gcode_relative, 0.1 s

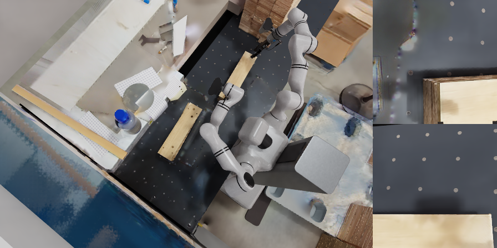R 286 -547 139, 30 24 -93, 14 -97 -21, 62. L 267 -207 143, 5 -35 -93, 5 -93 36, 62. Camera 210 329 1306, 14 -20 -97, -82 -57 0

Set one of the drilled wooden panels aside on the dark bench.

T1 G91 G1 X0.3 Y0.5 Z0.5
T2 G91 G1 X0.6 Y0.9 Z0.2
